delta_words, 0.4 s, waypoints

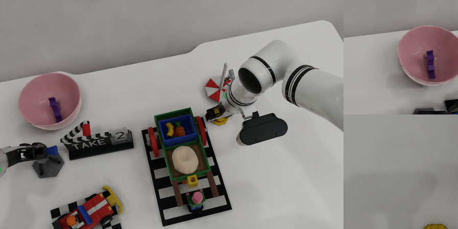R 122 783 407, -8 96 25, -95 0 -32, 42. L -296 656 262, -4 86 50, 100 -1 8, 59. Camera 804, 0 89 46, 100 0 0

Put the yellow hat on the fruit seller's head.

R left 1 tipaway 0 close 42 L right 0 tipaway 0 open 1
